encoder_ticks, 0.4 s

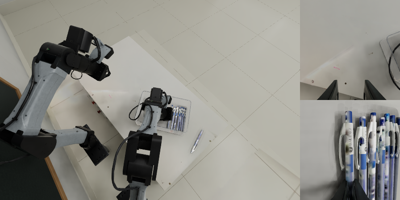R joints 39 124 84 -37 30 -3, 402 23 18, 48 -26 -84, 49 -72 50, 7. L joints 28 72 85 -75 7 12, 253 303 276, 48 12 -87, 25 -97 0, 29. Camera 134 -118 809, 29 33 -90, 75 -67 0
2486,3453,3008,1632,2388,2011,7,2369,2862,3016,1197,2129,2186,29

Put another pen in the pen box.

2484,3451,3001,1639,2386,2009,22,2369,2862,3016,1197,2129,2186,30
